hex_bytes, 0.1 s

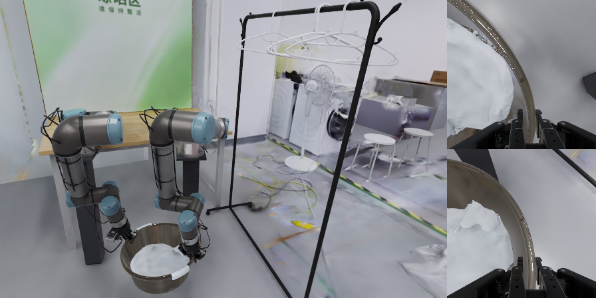R -83 971 965, 8 96 27, 95 1 -30, 20. L -423 972 1069, 11 94 33, -96 0 30, 19. Camera 1304, 2 38 93, 100 -6 0

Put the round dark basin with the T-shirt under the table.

7FB7F383D800800800FFF8158108377FD8027F9FFF
